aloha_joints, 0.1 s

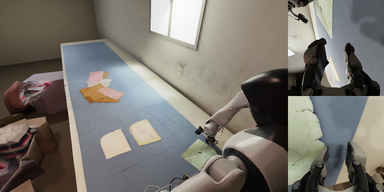R joints 28 -85 -68 -97 68 36 22, 376 -205 19, 7 -28 -96, 22 -93 29, 34. L joints 94 -4 -29 -119 150 29 -4, 190 196 65, 45 -77 -45, -22 39 -89, 33. Camera -166 680 1077, 76 -35 -55, -42 -91 0
[1.645, -0.073, -0.505, -2.080, 2.624, 0.500, -0.068, 0.27, 0.486, -1.488, -1.189, -1.688, 1.186, 0.632, 0.379, 0.28]

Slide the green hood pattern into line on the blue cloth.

[1.645, -0.073, -0.505, -2.080, 2.624, 0.500, -0.068, 0.28, 0.489, -1.482, -1.200, -1.693, 1.184, 0.631, 0.376, 0.30]
